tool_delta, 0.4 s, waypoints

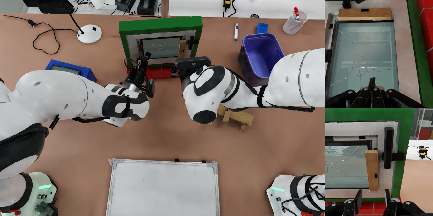R 99 725 513, -9 43 90, 99 -1 10, 44. L -58 743 560, 38 -1 93, 0 100 2, 0. Camera 927, 1 93 38, 100 -1 0

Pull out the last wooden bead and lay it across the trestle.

R504496503500502501501 L498501501500499500499
